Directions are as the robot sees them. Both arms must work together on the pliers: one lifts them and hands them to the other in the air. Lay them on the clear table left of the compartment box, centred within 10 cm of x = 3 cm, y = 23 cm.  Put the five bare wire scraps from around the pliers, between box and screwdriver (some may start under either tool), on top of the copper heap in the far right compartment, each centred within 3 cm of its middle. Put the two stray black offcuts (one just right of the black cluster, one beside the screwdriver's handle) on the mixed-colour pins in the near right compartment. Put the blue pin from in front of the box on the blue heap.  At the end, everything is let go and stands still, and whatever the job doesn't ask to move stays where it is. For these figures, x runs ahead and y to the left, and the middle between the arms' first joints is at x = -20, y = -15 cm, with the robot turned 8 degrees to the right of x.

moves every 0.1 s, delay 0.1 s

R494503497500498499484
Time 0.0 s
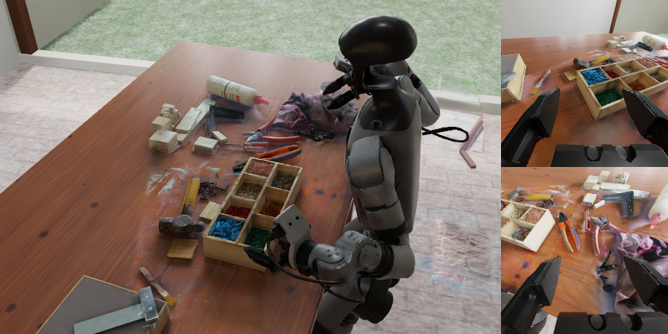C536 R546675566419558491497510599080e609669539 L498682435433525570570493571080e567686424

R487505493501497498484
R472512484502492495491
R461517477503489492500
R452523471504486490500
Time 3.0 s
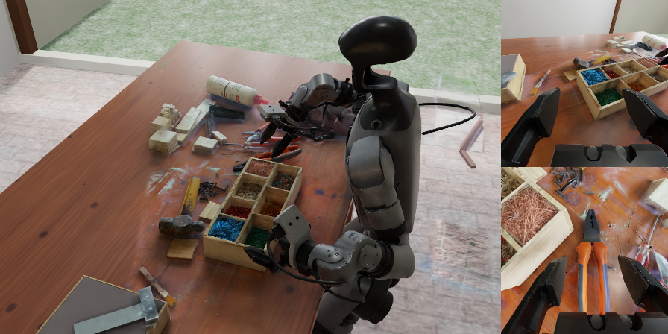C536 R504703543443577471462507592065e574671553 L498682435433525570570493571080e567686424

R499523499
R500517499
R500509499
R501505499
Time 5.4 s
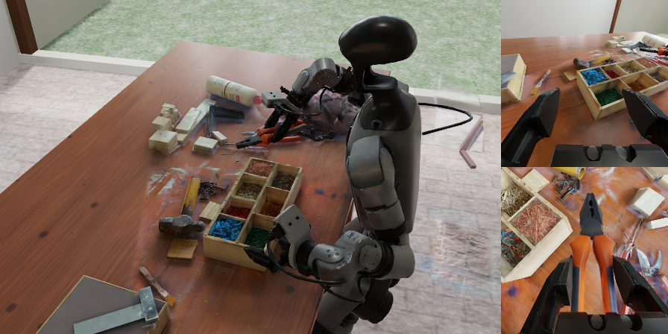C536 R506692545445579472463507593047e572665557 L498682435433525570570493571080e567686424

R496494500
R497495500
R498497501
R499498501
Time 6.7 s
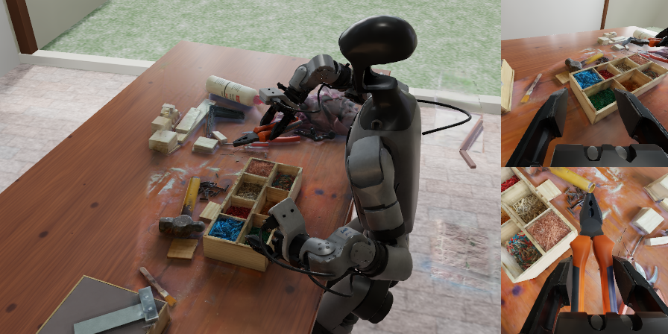C536 R503687541445577467454504588047e570662558 L498682439440527575577495564059e565685422

R498493440499463497490 L500499565487538496500
R498498439500463496490e464483493 L500499566488539496500
R496501440501463497490 L501501564486539495500
R497505446501466497490 L501503555487534494500
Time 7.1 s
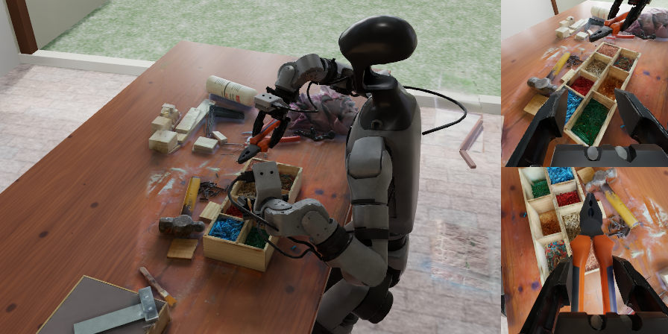C536 R499680515467576444416504555047e557654557 L497679464483545588598504517059e545675412

R498506452501469497490 L501505549487530493500
R498506468501479498490 L502507534491521493500
R498504479501486498490 L502507522493515494500
R498504492501494499490 L502506509496507496500e488489504
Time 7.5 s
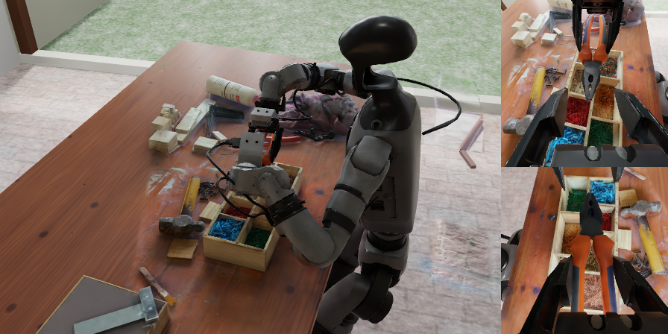C536 R498681498489576436403505523047e546651551 L497680480514557581598500483059e524666415

R498502496 L498501503498503499500e494491500
L498498500
L497495501
L497494501
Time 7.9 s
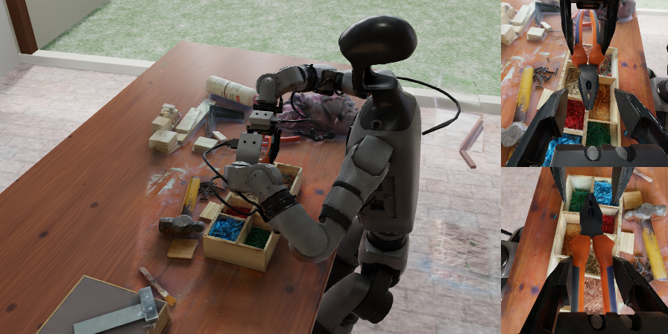C536 R497681496492576436402506520047e544651550 L499682481521559578597495477059e522664416

L497494501
L497494500
L497496500
L498497500
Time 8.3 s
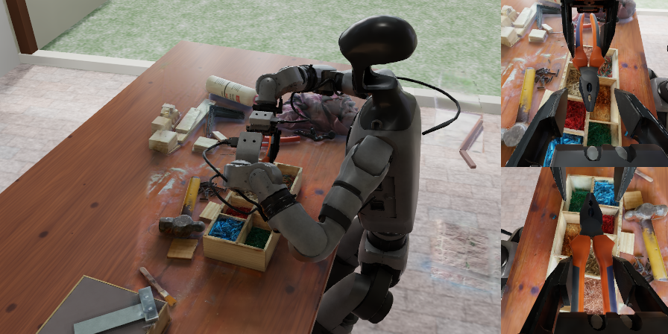C536 R497681496492576436402506520047e544651550 L498681481520558579597496478059e522664416

hold
hold
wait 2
L501505504500500500493
L502510508500500500493
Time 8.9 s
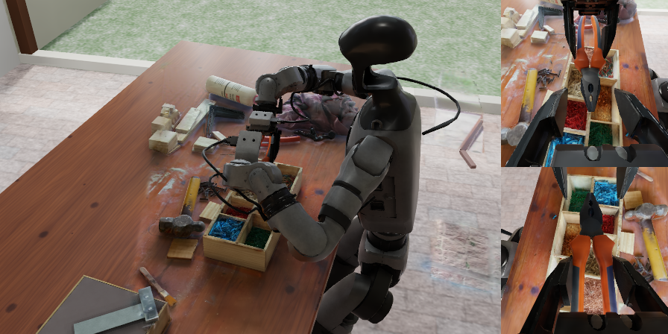C536 R497681496492577436402506520047e544651550 L498680481520558579597497478059e522664416

L504516513
L505521516
L503518513
L503514509
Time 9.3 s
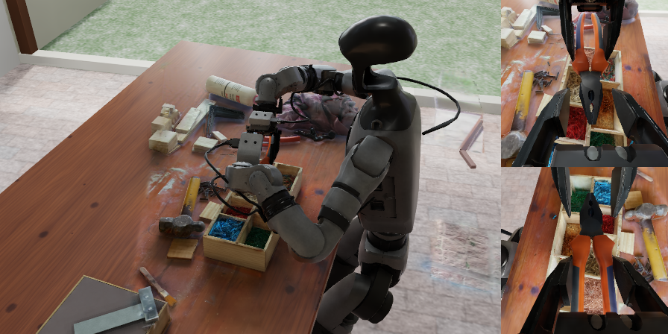C536 R497681496492577436402506520047e544651550 L499685486520557579597497478053e521667418

L501508505
L501505503
L501503502499500501460
L501502501500500501460
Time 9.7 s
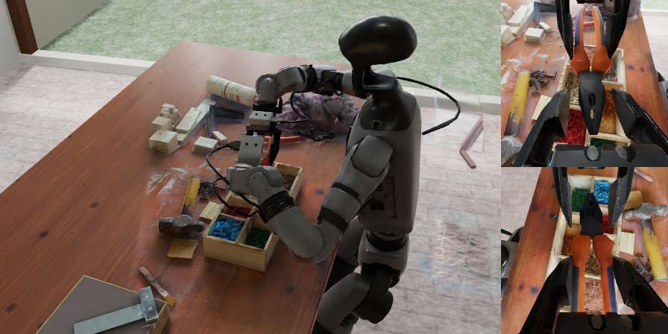C536 R497681496492577436402506520047e544651550 L499687487520558579597497478047e521668419

L501502501500500500460
L501502501500500500470
L500501501500500500470
L500501501500500500470
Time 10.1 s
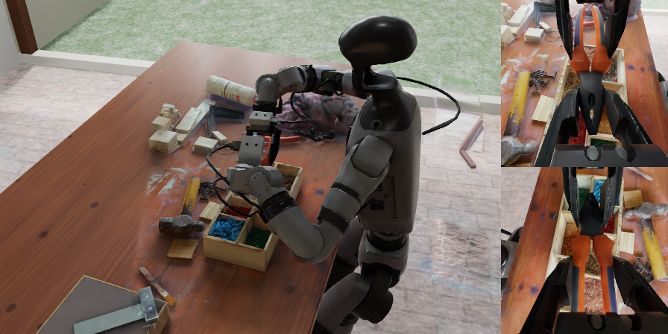C536 R497682496492577436402506520047e544651550 L499687487520558579597497478031e521668419

hold
hold
hold
hold
R500499499500500500520
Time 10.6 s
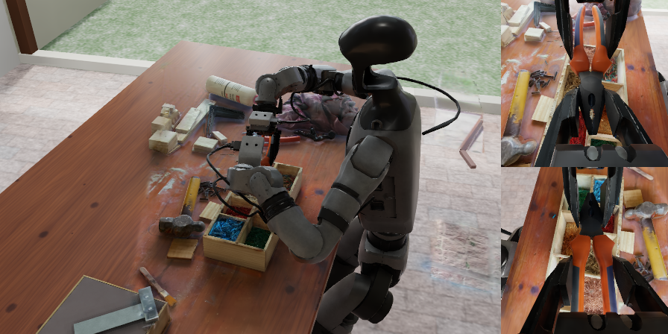C536 R497682497492577437402506520047e544651550 L499687487520558579597497478031e521668419

R500499499500500500520
R500499499500500500518
R502503501 L500497500
R502503501 L500497500
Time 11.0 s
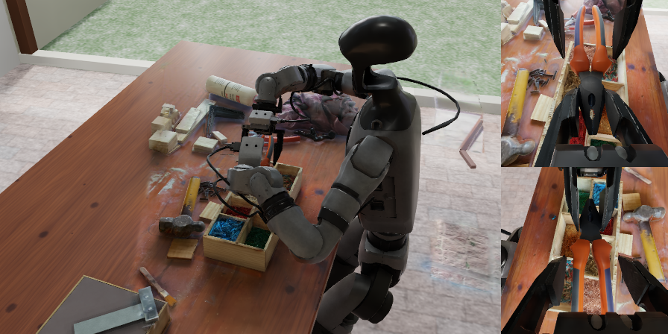C536 R497681496491577436402505519066e544651550 L499688487520559579598496478031e521668419

R501502501 L500498500
R501502501 L499498500
R501498505 L498499491
R502494510 L496499483
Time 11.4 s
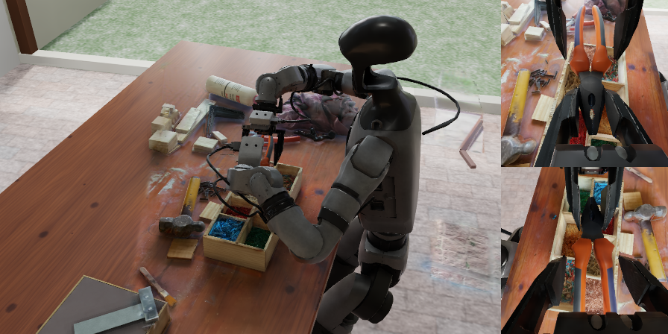C536 R497681496492577437402505519066e544651550 L499688487519558579598497479031e521668419

R505483521 L492499461500499501490
R506473528 L488497445500498502490
R501488535501507500460 L491496432500488502490
R496508536502514499460 L494492429501479504490
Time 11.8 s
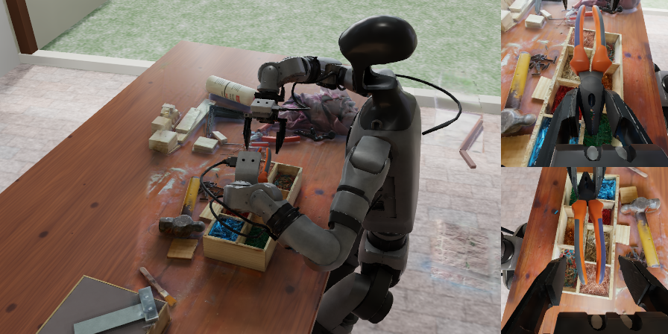C536 R499676504491577437403506522060e548648553 L498690473518559579598494482031e530666412

R492524540504521497460 L498489427501473504490
R489527542505523497479 L497483429502473506490e553492485
R488528543506524498492 L498486427501472506490e548490490
R487529545506524498500 L499489425500471504490
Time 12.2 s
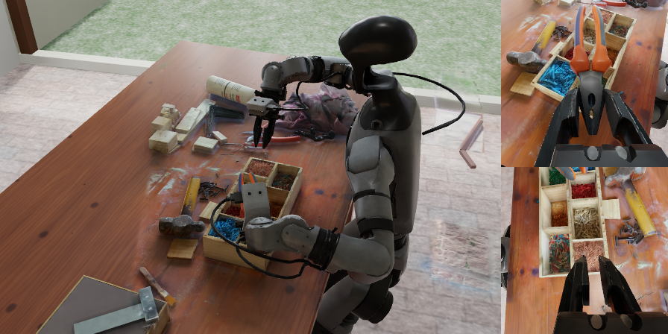C536 R497684518481580443410510543015e553649556 L498690446493560580599494513031e548665405

R487529546507524498500 L500491426501471504490
R487529546507524498500 L501495424500470503490
R489530546507525497500 L503508424499467501490e525493501
R489531545506524497500 L504518426499465500490e522494502
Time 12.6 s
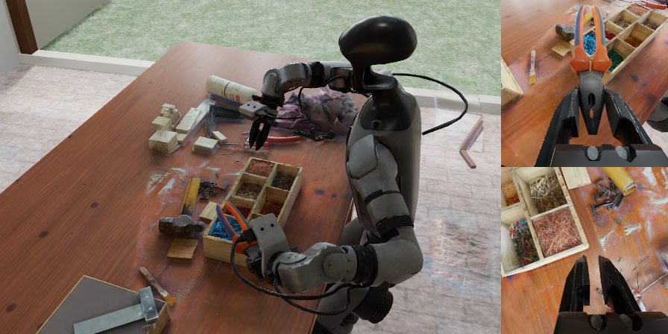C536 R494695534470584455426509567014e556653557 L498688420463558572588498547031e560664404

R490529541506522497500 L504538442500467500490
R491528538506520498500e497516493 L503552457501469501490
R494521527505515499500e498514494 L505559475500476498490
R496514520504511500500 L506555484499482496490
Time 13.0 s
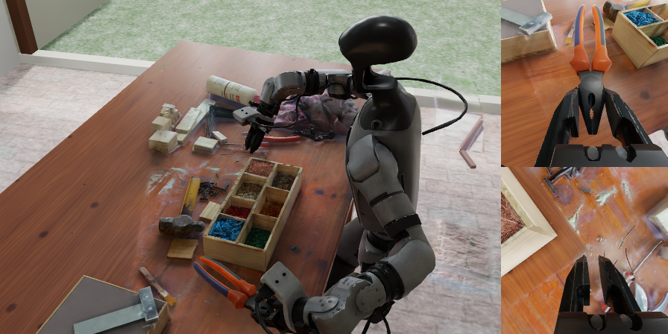C536 R492706547464588468446509583014e556658555 L498701401437556553563497578031e566668407

R498505513503505500500 L505538493498492497490
R499502507 L504527496498497497490
R500500504 L504515498
L504511498
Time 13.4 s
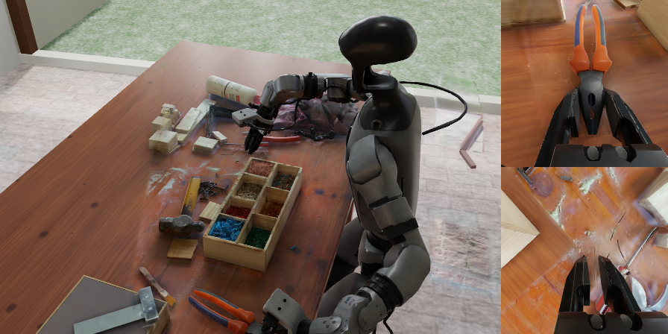C536 R491708551462588472452507587014e556660554 L499714399432557545553497584031e567673411

L505506499499501498524
L504504499499501499524
L504502500499501498521
L505503499500500497505
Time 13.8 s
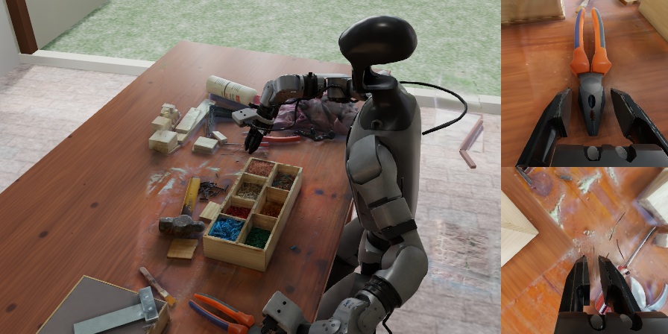C536 R491708551462588472452507587014e556660554 L498715399431557545554498584050e566674411

L506503499500500497500
L506503499
L504503499
L502502500
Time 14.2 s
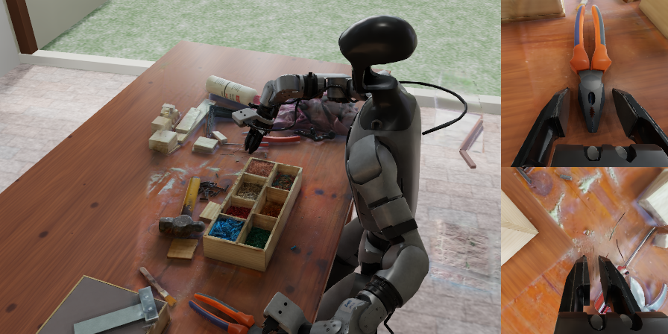C536 R491708551463589473451506587014e555660554 L499716398432558545554498584054e566674411

hold
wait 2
L501493501
L501485502
L504467514500503501470
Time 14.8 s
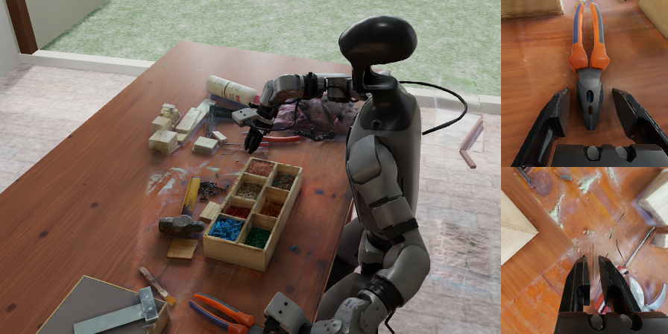C536 R491708551462589473451506587014e555660554 L500715398433559545554496584054e567673411

L504452525501506503470
L508452544501509504481
L512460556502509504500
L515473564502509505500
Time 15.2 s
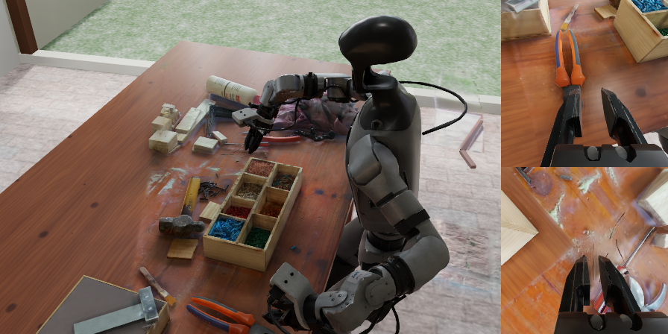C536 R491708551462589473451506587014e555660554 L504703408437559550560496580025e575667411

L516482567501510505500
L517495568501510504500
L519504569501511503500
L519515567501511502500
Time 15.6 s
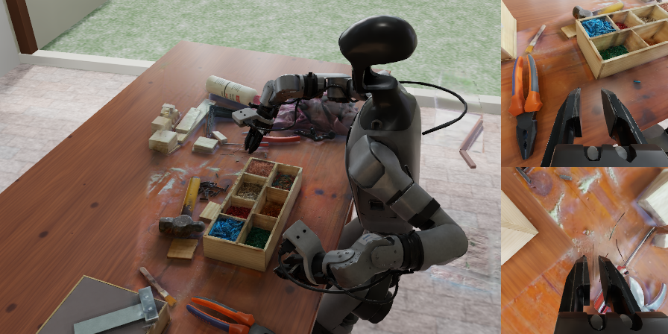C536 R491708551462589473451506587014e555660554 L509698427440556557567497574025e583666416

L518522565500511502500
L515528557501510503500
L514530550501509503500
L510524536501507502500
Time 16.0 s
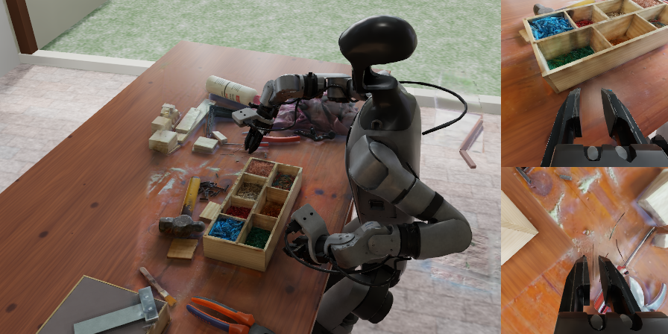C536 R491708551462589473451506587014e555660554 L515705449446555564575496566025e589668424

L507518526501506502500
L503508515501503502500
L501502509
L499498506
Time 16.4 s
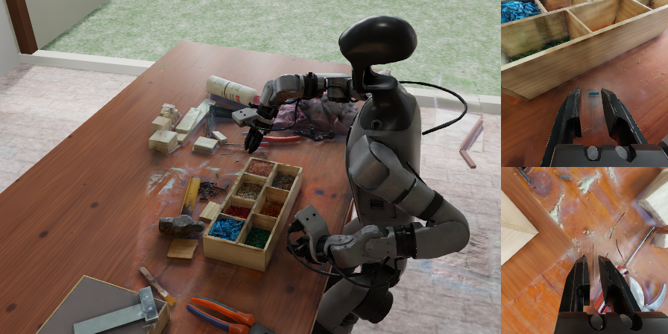C536 R491708551462589473451506587014e555660554 L518712457450554567579497561025e589670427

L499498504
L499498504
L499497504
L499498504
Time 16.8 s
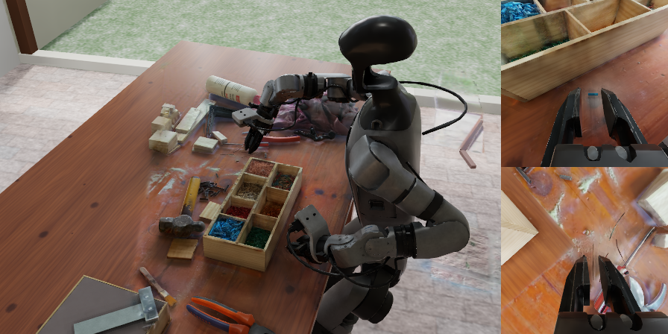C536 R491708551462589473451506587014e555660554 L518712458449554568579497561025e589670427

L499498503
L499498502
L500499501
hold
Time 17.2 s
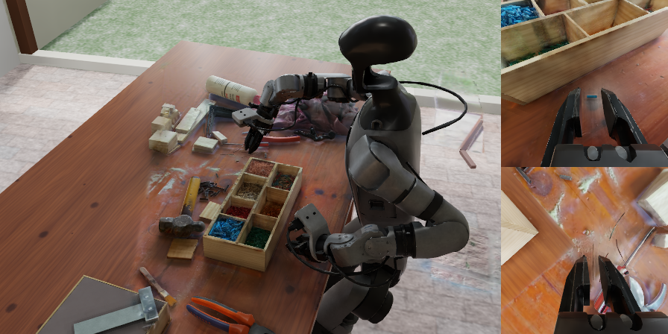C536 R491708551462589473451506587014e555660554 L518712459449553568579497561025e589671428

hold
hold
hold
L501505500
L502509501
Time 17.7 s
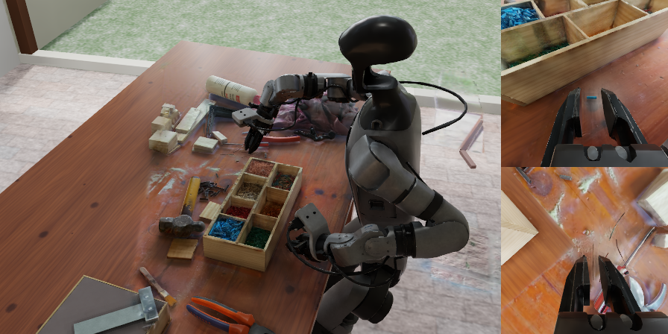C536 R491708551462589473451506587014e555660554 L518712459449553568579498561025e589671428

L502512501
L501512501
L500510501
L500507501
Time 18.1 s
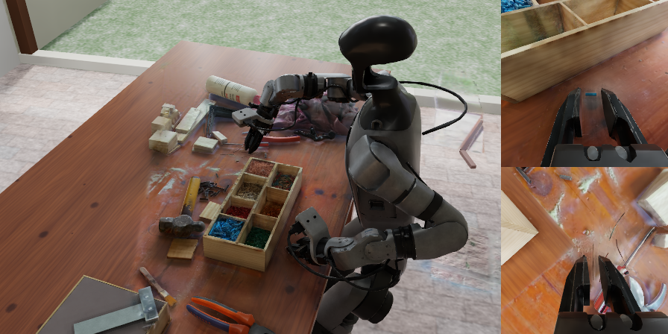C536 R491708551462589473451506587014e555660554 L518715459449553568579497561025e589671428

L500504500
L501503499
L501503499499500499482
L501503499499500499482
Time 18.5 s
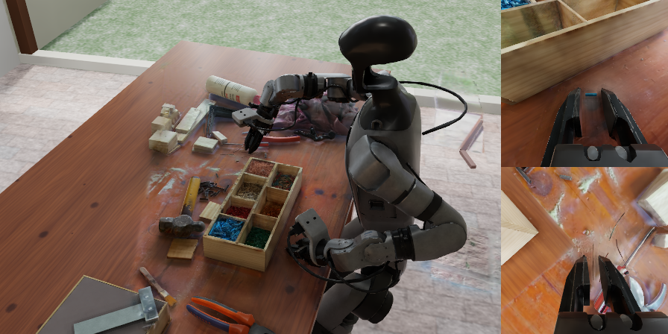C536 R491708551462589473451506587014e555660554 L518716460449552568579498561021e589672429

L501503499499500499491
L501503499499500499495
L501503499500500499495
L501503499500500498495
L501497499
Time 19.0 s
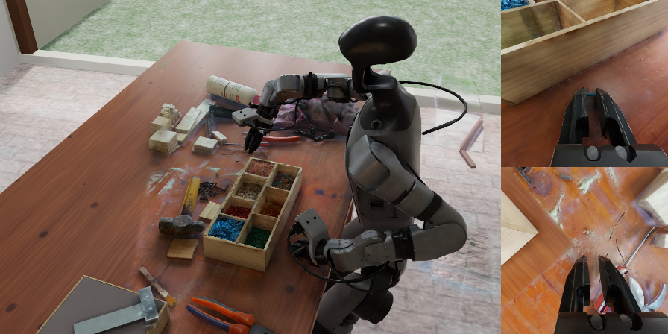C536 R491708551462589473451506587014e555660554 L518716460449552569580499560013e589672429

L501491498
L500485496
L498480495
L497483498
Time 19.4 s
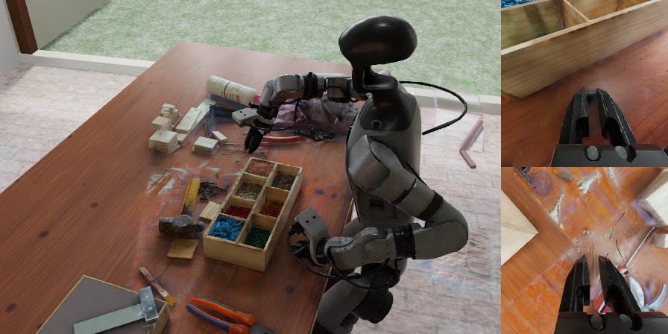C536 R491708551462589473451506587014e555660554 L518714458450555567579497562013e589671428

L498489500
L499494501
L499495502
L499495502
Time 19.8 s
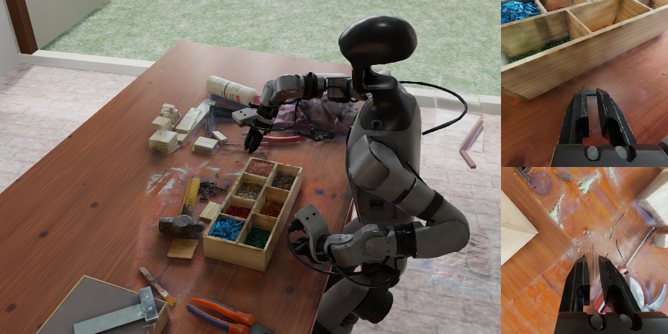C536 R491708551462589473451506587014e555660554 L518712457450555567579497562013e589670427

L499495502
L499495501
L499497501
hold
hold
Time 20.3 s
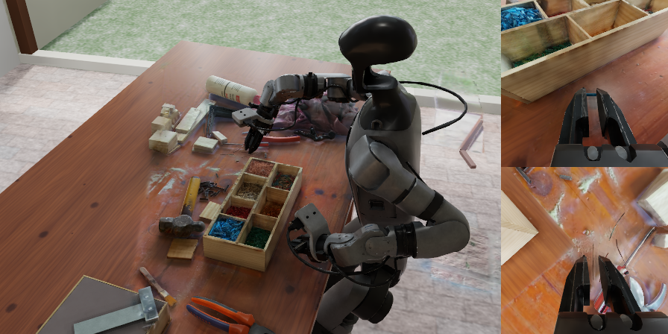C536 R491708551462589473451506587014e555660554 L518711458449553568579498561013e589670427

hold
L499492497502500502490
L498486494504501504490
L488469488509501508490
L480457484514502511490
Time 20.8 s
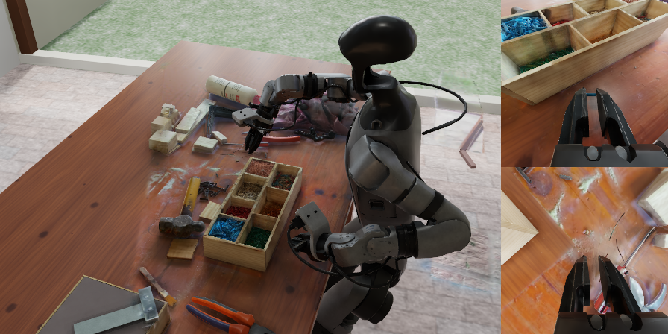C536 R491708551462589473451506587014e555660554 L517708457449549570580498560013e589670426

L464457488511501509490
L452462495507500505490
L444481505498499497490
L441495510492497491490
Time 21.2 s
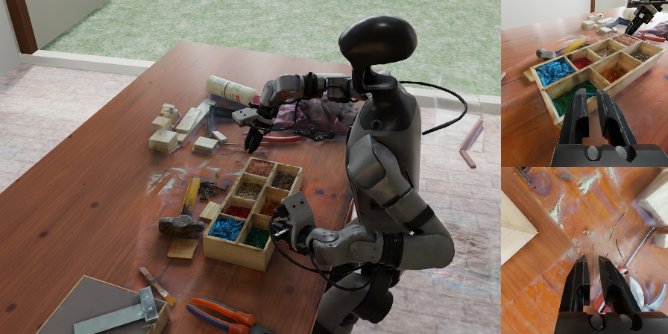C536 R491708551462589473451506587014e555660554 L503693457448535578583501555013e577674418

L447512509489496488490e422502478
L453522506489495487490e432497490
L467525500492495489490
L476519498495496492490
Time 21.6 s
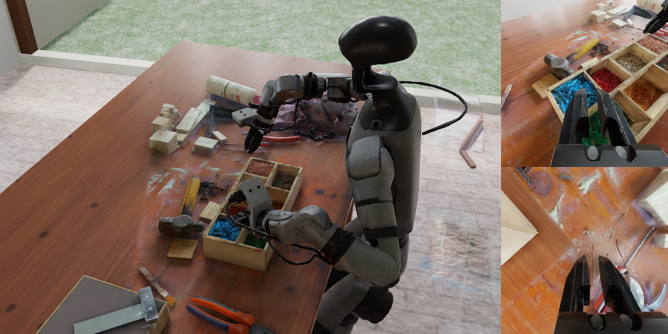C536 R491708551462589473451506587014e555660554 L486694461451548573583500555013e552676410

L488513495497497495490
L492505495498498499490
L494501495
L494498495
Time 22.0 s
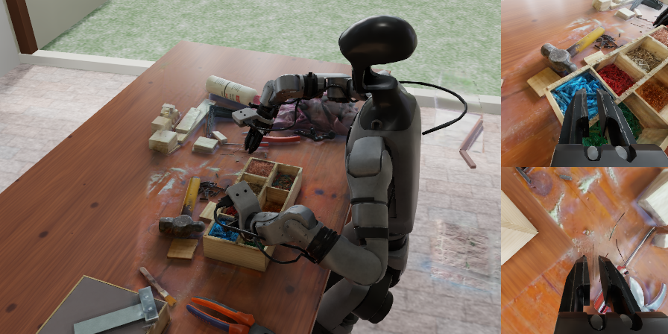C536 R491708551462589473451506587014e555660554 L484698462454553572583496556013e546676411

L493498495499498502490
L493498495499497502490
L494497496499498502490
L496497497
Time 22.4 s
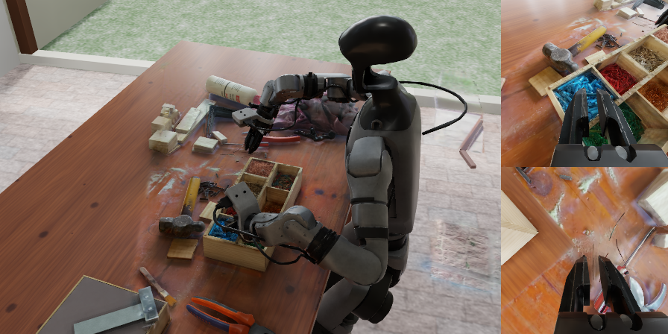C536 R491708551462589473451506587014e555660554 L483698461453553571582496557013e546676411

L497498498
hold
hold
hold
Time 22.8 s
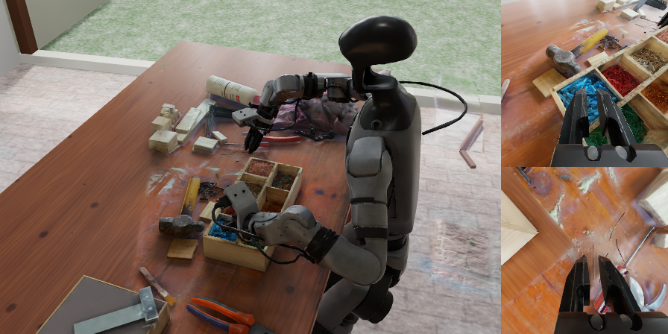C536 R491708551462589473451506587014e556660554 L482698460452553570582497557013e546676411

hold
R501505500 L500500500500500500514
R502510501 L501500500500500500508
R502514501 L502490495500500500526
R502516501 L504480491500500500519
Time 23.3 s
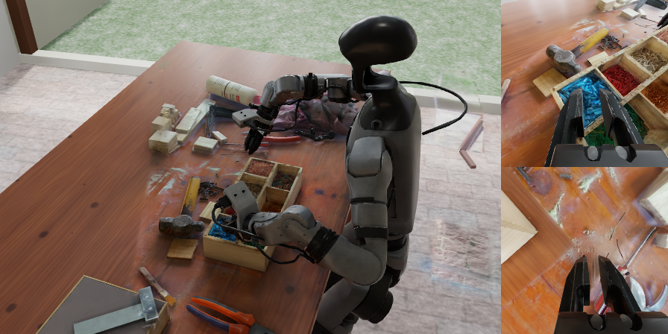C536 R491709551462588472451506587014e556660554 L482698460452553570581498558025e546675410

R502513501 L511473473500500499512
R502511501 L516471457
R502508500 L513476457
R502506499 L506478469502500503500
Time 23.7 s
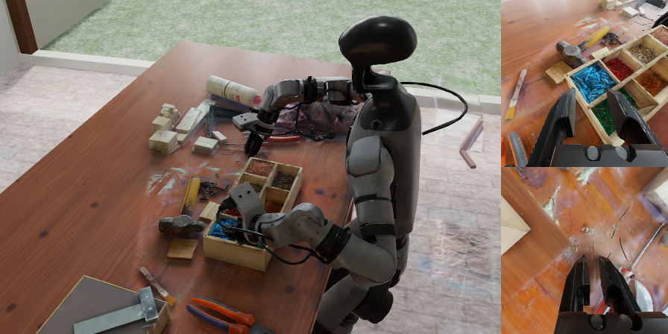C536 R491712551461588472451506587014e556662554 L486691449453556568581497559039e550670407

R504506499501501499487 L502487485502501503500
R504506499500501499487 L501494492
R504506499 L500498497
R504506499 L500500498
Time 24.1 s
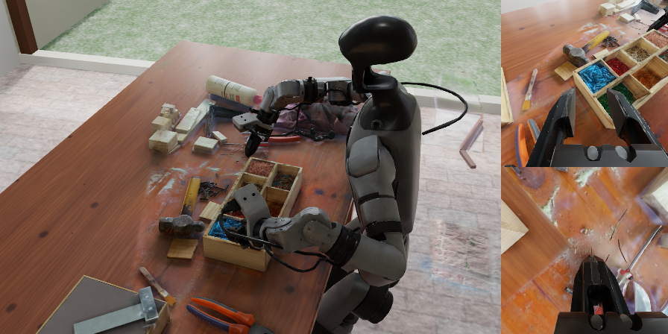C536 R491712551460588474451504587000e556662554 L487686444452553570582498558039e554668405

R504506499
R504506499
R504498499
R504491499
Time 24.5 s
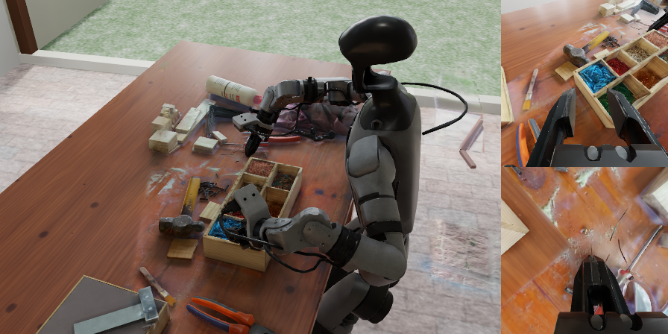C536 R491712551460588473451505587000e556662554 L487686444452553570582498558039e554668405

R505483498
R502475496
R501475491
R502479488
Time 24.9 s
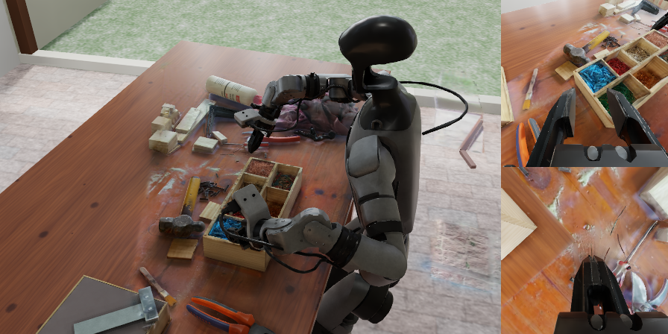C536 R493708551463589474452506588000e557660555 L487686443452553570582498558039e554668405

R501487491
R500492496
R498495500
R498496501
